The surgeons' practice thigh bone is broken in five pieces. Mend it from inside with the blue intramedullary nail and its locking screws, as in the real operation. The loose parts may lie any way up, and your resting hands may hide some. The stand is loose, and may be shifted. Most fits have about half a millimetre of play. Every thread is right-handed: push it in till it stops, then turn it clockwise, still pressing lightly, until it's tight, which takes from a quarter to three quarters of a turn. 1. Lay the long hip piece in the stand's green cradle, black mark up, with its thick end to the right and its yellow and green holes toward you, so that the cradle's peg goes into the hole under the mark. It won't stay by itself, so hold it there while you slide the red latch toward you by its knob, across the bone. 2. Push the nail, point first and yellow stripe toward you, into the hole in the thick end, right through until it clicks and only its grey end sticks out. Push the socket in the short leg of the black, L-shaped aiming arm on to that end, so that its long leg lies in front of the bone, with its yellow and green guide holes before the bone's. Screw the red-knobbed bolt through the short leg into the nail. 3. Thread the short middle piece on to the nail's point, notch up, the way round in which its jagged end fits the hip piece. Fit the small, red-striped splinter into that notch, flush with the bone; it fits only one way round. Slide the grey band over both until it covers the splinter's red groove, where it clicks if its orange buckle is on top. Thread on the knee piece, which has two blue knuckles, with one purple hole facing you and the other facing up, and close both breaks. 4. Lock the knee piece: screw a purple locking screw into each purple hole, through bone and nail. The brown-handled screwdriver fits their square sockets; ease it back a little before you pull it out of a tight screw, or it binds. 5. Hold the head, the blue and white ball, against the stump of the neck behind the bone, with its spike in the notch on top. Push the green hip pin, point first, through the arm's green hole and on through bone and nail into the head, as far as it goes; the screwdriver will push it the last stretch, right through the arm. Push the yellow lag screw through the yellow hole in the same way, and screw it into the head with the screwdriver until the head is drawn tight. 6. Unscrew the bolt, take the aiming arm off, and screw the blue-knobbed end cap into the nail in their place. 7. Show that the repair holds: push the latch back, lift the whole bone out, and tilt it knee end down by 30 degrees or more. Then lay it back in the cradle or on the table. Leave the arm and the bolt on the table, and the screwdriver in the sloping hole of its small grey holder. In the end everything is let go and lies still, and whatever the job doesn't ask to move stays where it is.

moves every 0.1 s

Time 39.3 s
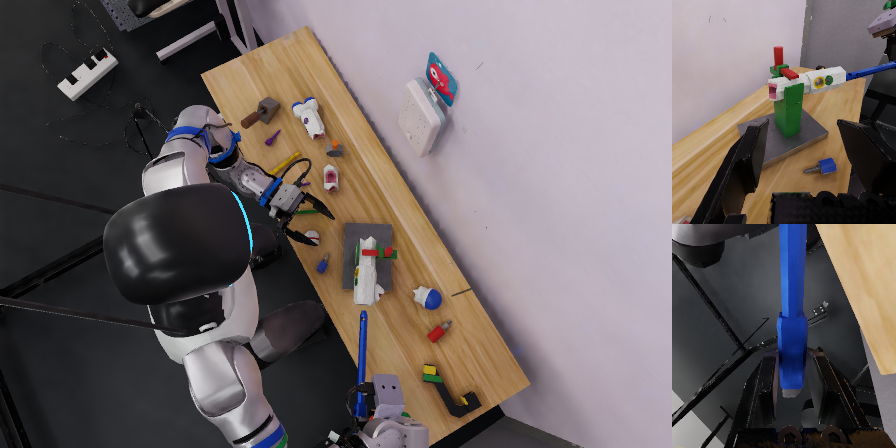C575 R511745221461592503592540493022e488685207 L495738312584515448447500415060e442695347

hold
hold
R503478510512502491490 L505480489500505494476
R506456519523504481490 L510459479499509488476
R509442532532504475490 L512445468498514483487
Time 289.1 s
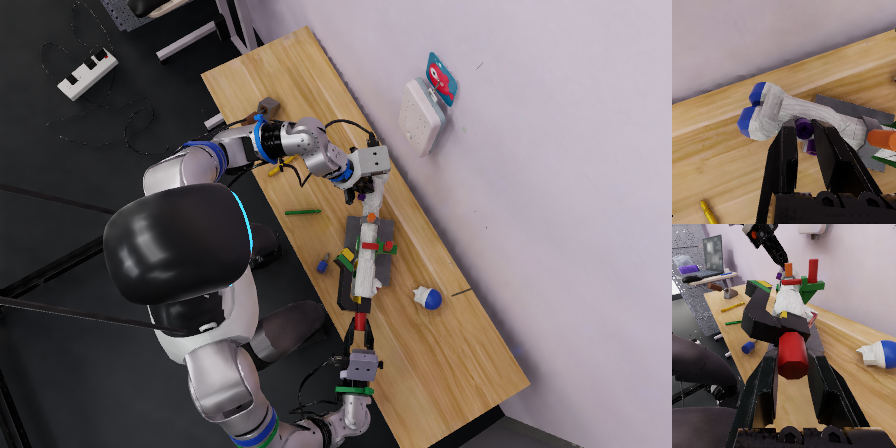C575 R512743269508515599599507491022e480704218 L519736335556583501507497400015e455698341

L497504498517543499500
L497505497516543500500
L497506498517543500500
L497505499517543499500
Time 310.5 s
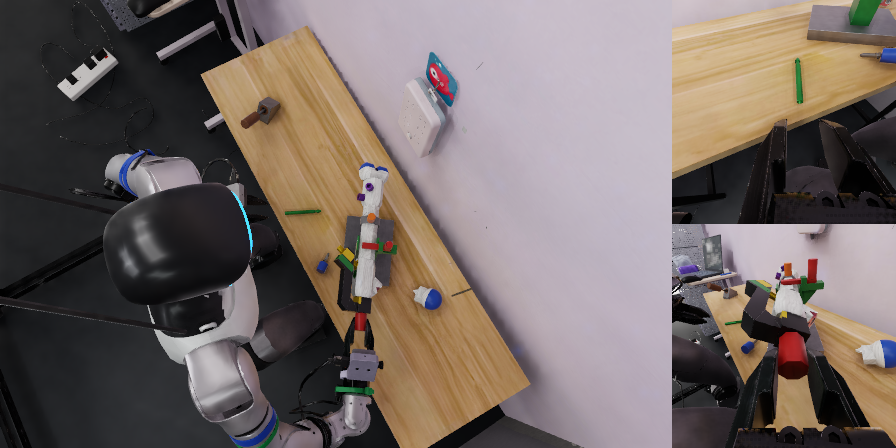C575 R513743269508515599599508491022e480704218 L461761330587548507507501400027e413699327

hold
L512506500
L525512500
L526514501
L518513501
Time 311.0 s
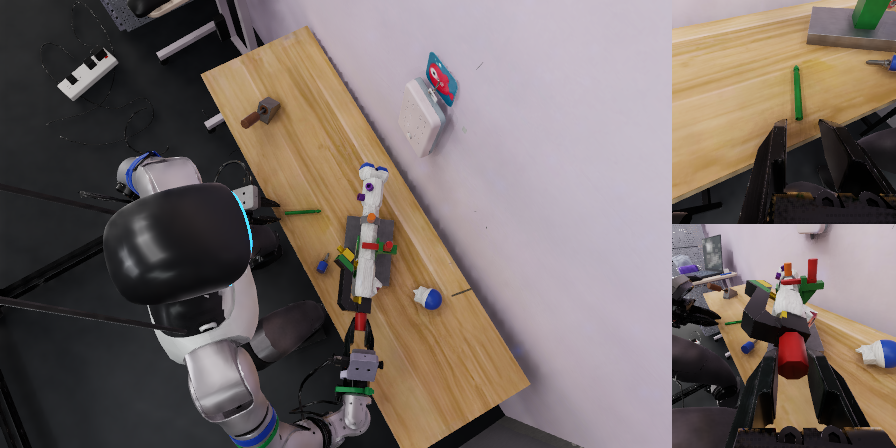C575 R513743269508515599599508491022e480704218 L469764330588548507507501400027e417702327

L513511502
L514510501
L509507502
L504503502
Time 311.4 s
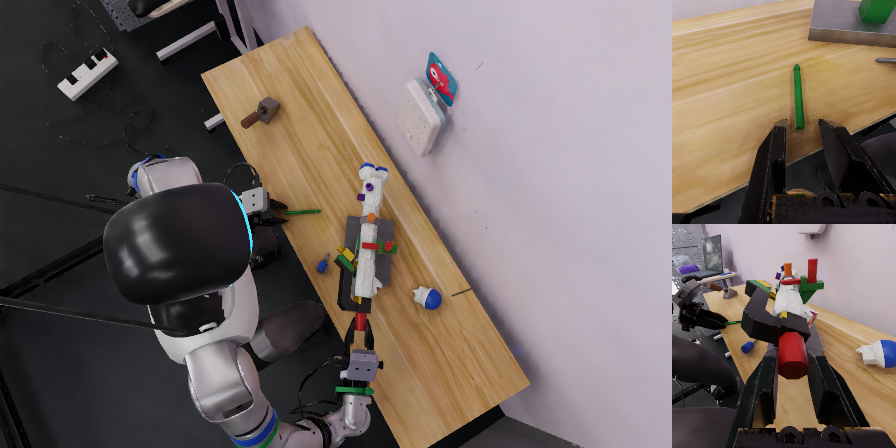C575 R513743269508515599599508491022e480704218 L472767330587549506507501400027e420704326

L502501502501500500473
L503500502501500500473
L503500501501500500486
L502500501500500500494
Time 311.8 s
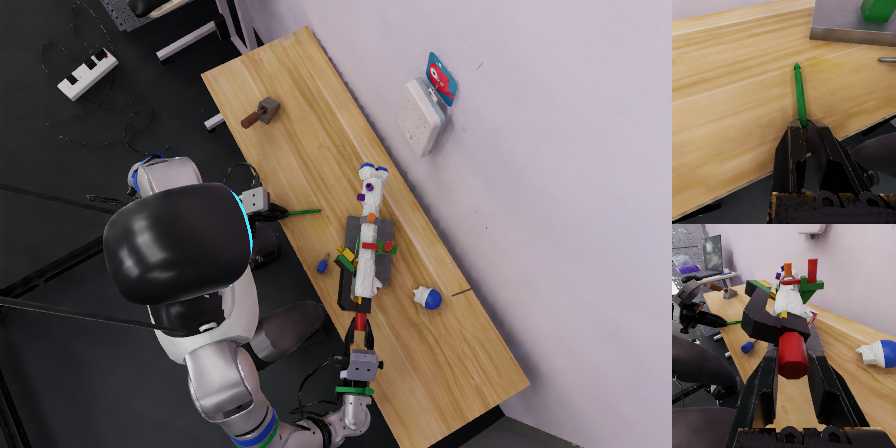C575 R513743269508515599599508491022e480704218 L472767330587549507508501400007e420704326

L502500501500500500494
L501500501500500500494
hold
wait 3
L501487500499501500494
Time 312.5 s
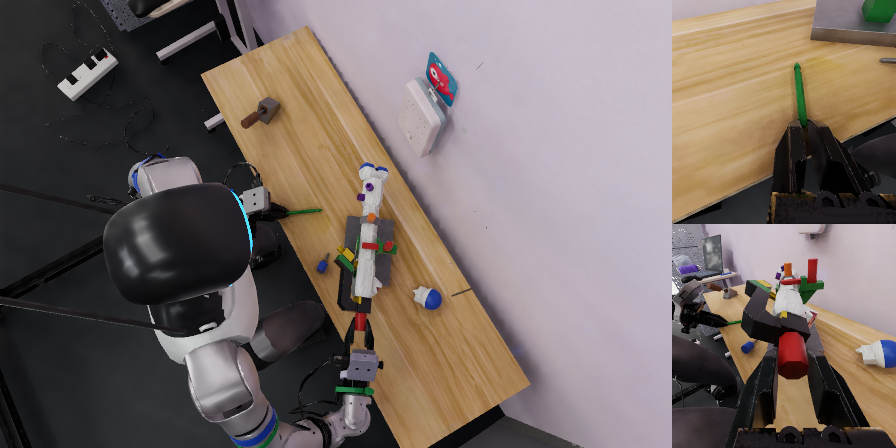C575 R513743269508515599599508491022e480704218 L472767331587549507508501400007e419703328

L502475499499502501494
L508460489486510508494
L517455473472518515494
L519452469463521522494
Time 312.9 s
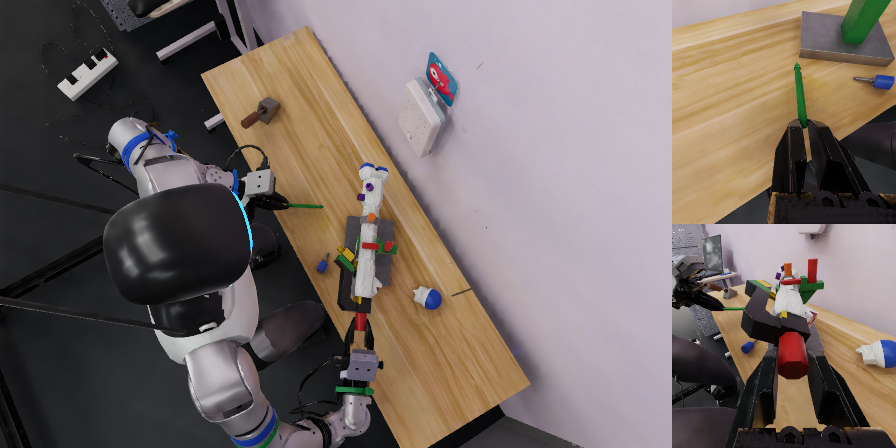C575 R513743269508515599599508491022e480704218 L474755330579560487493487401007e417689341

L518454460459521524494
L516453466460521525494
L514452467460521525494
L512451470461521526494
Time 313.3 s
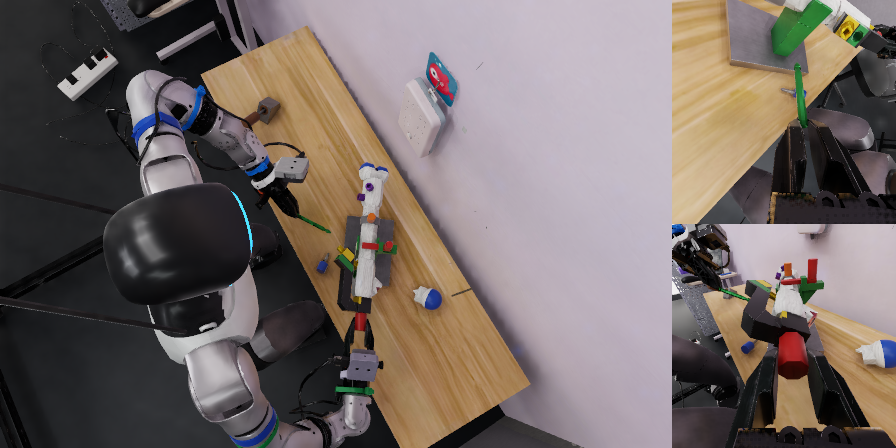C575 R513743269508515599599508491022e480704218 L481739320549563440478442422007e429677353

L511450472461521526494
L509469479473513520494
L509486483485506512494
L508497491494501505494
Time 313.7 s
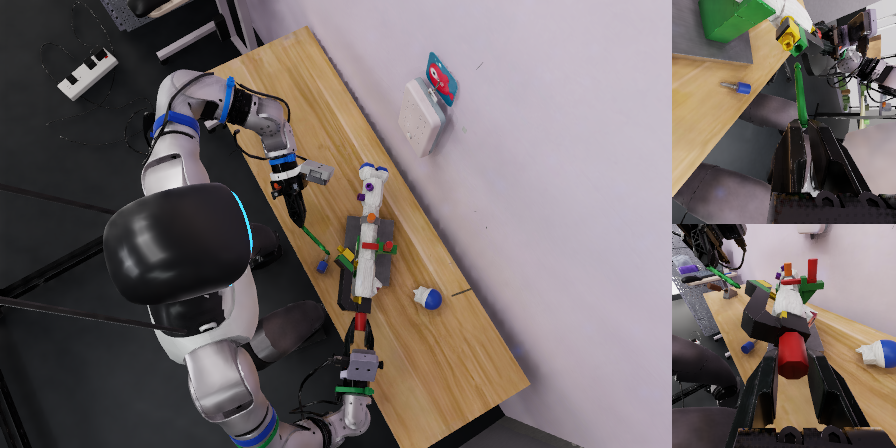C575 R513743269508515599599508491022e480704218 L484730312524550417482418445007e440679354

L511497495
L510497498
L509496500
L508495501500499497494
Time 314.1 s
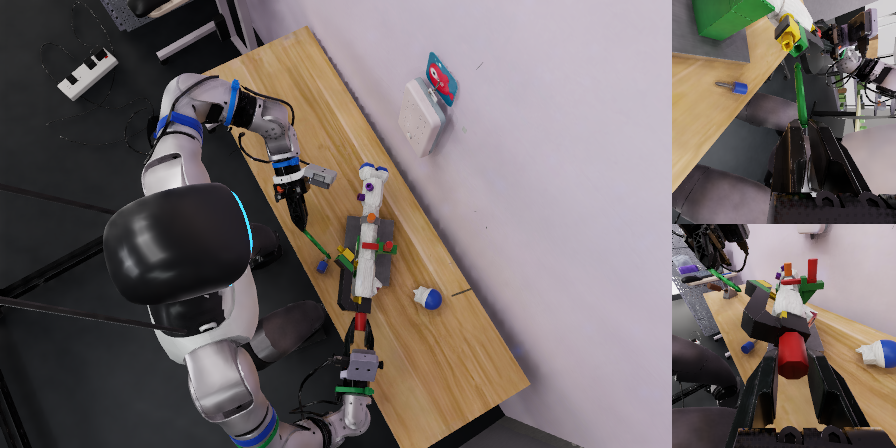C575 R513743269508515599599508491022e480704218 L484730311523550416484417446007e441681354

L508495501500499497494
L508494501500499497494
L508494500499499497494
L507495500
L505496501
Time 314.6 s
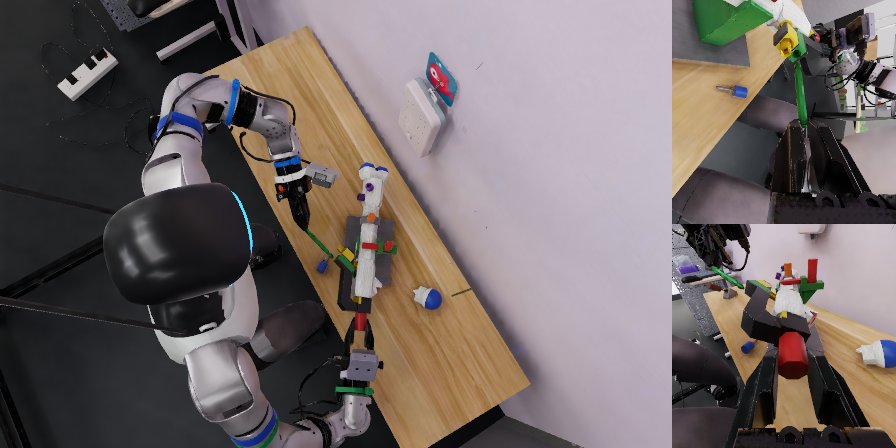C575 R513743269508515599599508491022e480704218 L485730311524549416483417446007e442681354

L503498500
L502499500
hold
hold
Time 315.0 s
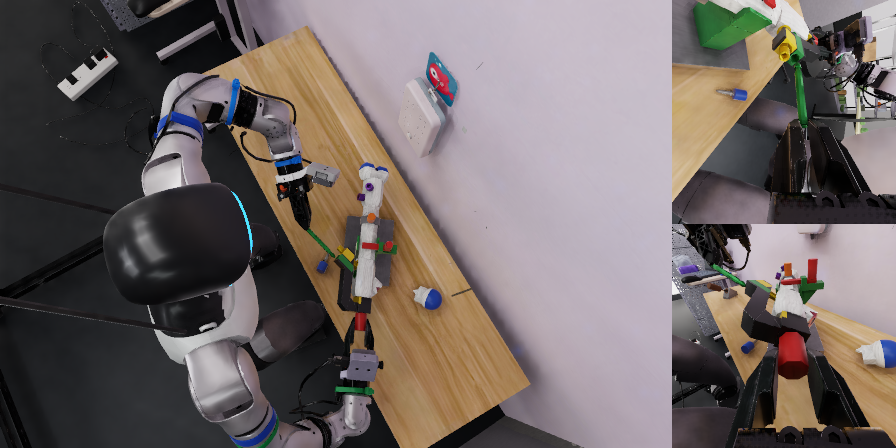C575 R513743269508515599599508491022e480704218 L486729311525549416483417447007e442681354

hold
L502499500502499501494
L504498501504499502494
L502498500503499502494
hold
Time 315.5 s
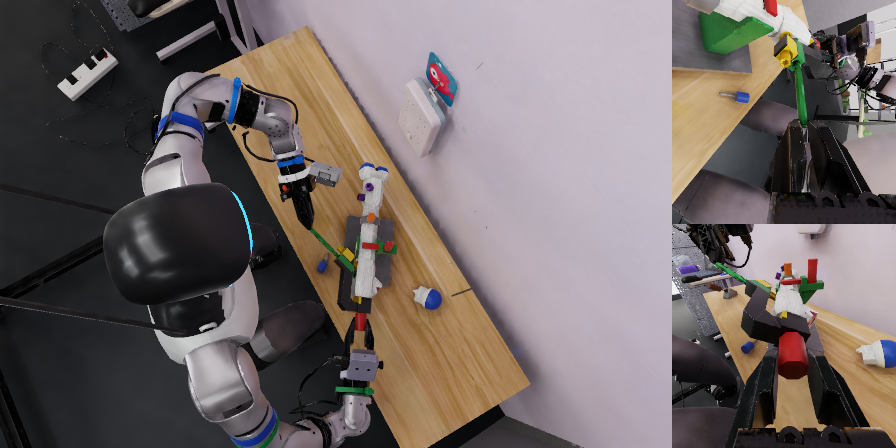C575 R513743269508515599599508491022e480704218 L488729311526551418484419444007e443680354

L500501499
L501503498
L502503496
L502503496
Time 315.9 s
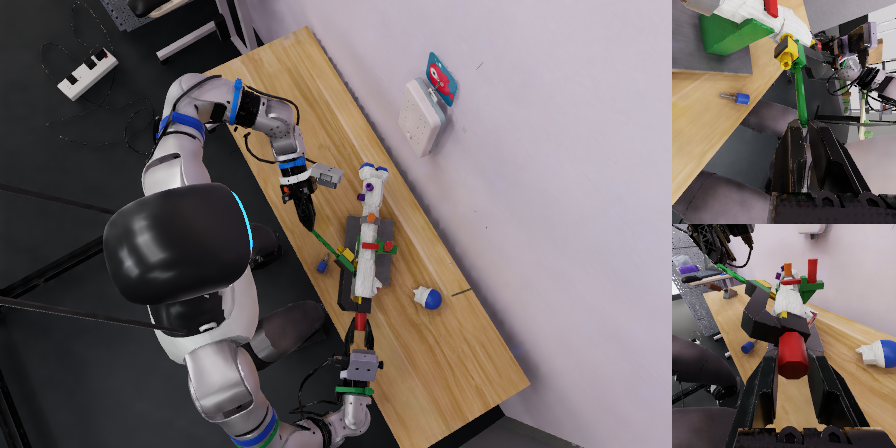C575 R513743269508515599599508491022e480704218 L488729310526552418484419444007e443681354

L503503496
L503502496
L504502495
L505502494
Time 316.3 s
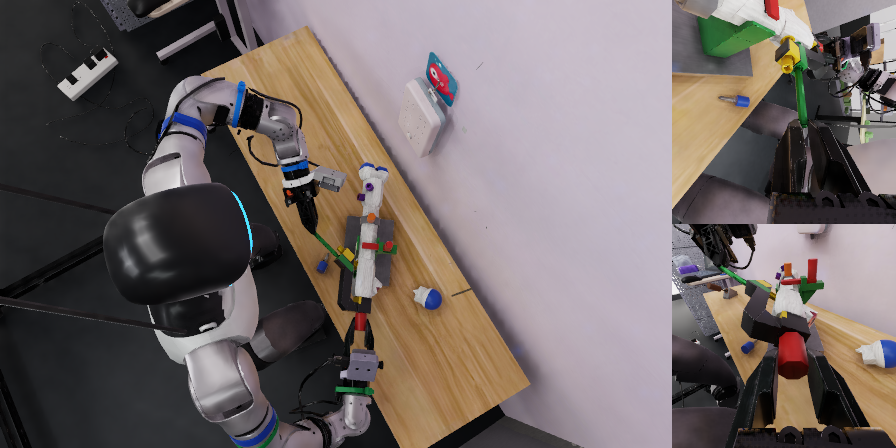C575 R513743269508515599599507491022e480704218 L490730309525552419485419443007e444682354

L504502495
L502501498
hold
hold
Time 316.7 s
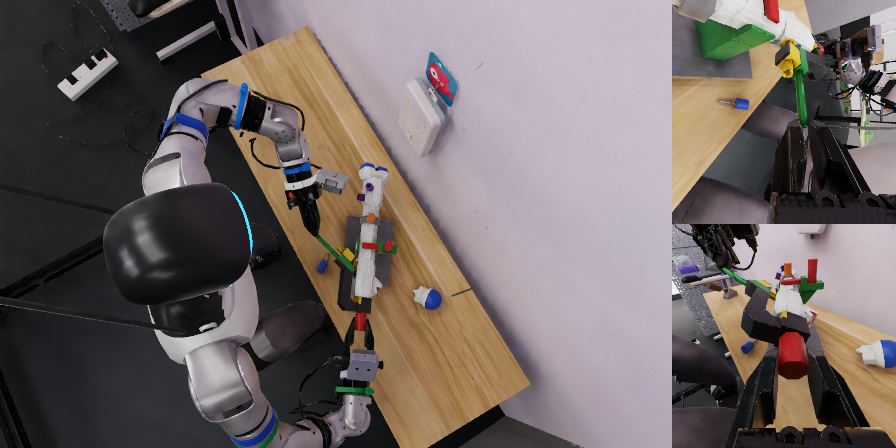C575 R513743269508515599599507491022e480704218 L490730308526552419485419443007e445683353

hold
L503500497
L506501495
L507502493
L508502492
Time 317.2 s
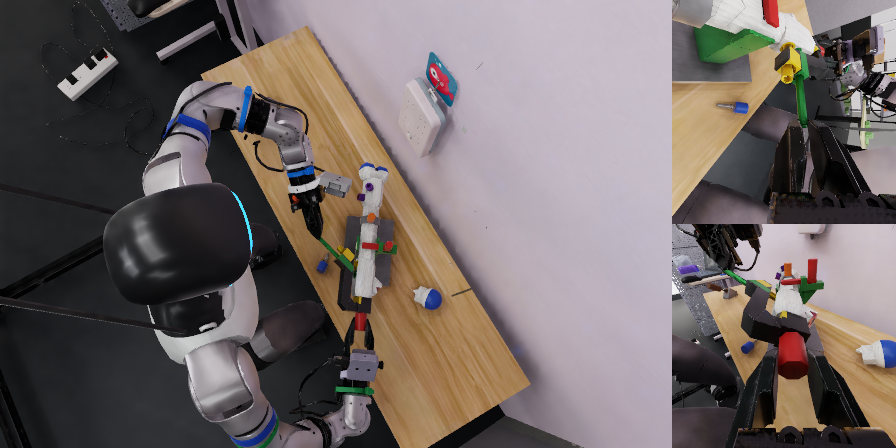C575 R513743269508515599599507491022e480704218 L492731307525552419485419443007e447684353

L508503493
L508503493
L505501495
L502500497
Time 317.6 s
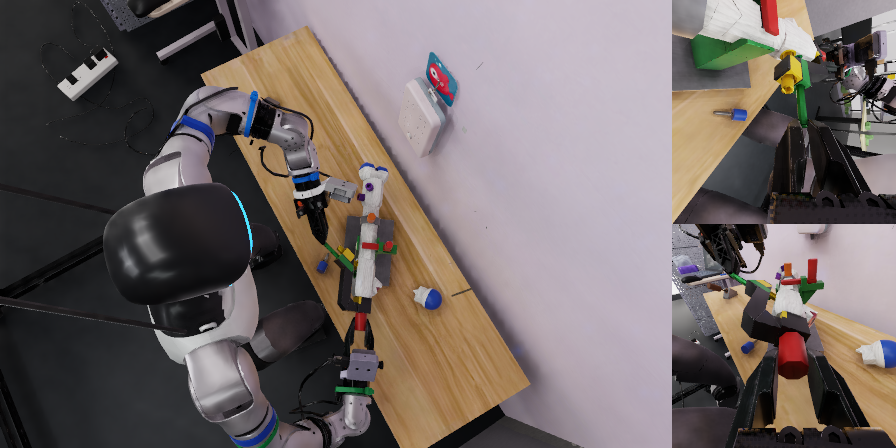C575 R513743269508515599599507491022e480704218 L494732305525552419485419443007e449686352

hold
hold
L503500497
L505500496
L506501495
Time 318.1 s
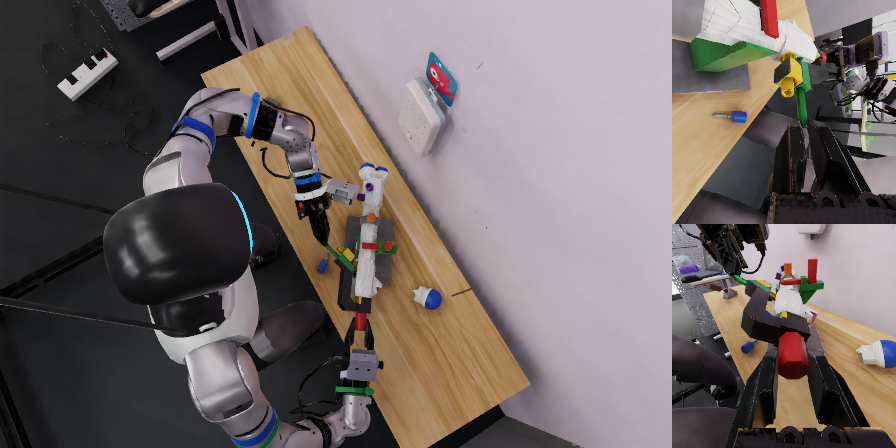C575 R513743269508515599599507491022e480704218 L495733304525553419485419443007e450687351

L506501494
L506501494
L506501494
L504500496
